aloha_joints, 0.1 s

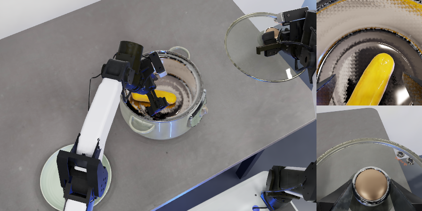R joints -32 68 63 -32 -19 -12, 332 -445 251, 78 -13 -61, -18 -98 -2, 46. L joints -42 153 153 -64 25 49, 399 -150 89, -2 -58 -81, -99 10 -5, 87. Camera -77 96 995, 42 -21 -88, -45 -89 0
[-0.729, 2.668, 2.662, -1.109, 0.439, 0.858, 0.99, -0.567, 1.185, 1.095, -0.553, -0.335, -0.213, 0.52]

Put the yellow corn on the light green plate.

[-0.733, 2.731, 2.709, -1.126, 0.419, 0.861, 1.00, -0.567, 1.185, 1.095, -0.553, -0.335, -0.213, 0.00]
